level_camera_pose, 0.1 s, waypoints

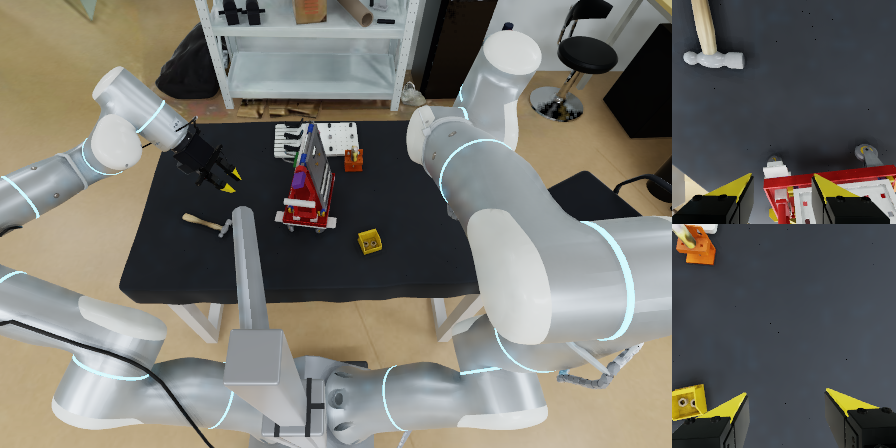R 292 715 632, -3 99 17, 98 0 18, 48. L -277 813 662, 60 79 -13, 27 -4 96, 36. Camera 965, 1 84 55, 100 -2 0
R573679408497599517598500518048 L431703416560579487527496596036

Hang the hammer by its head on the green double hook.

L420711409533594492533496594035
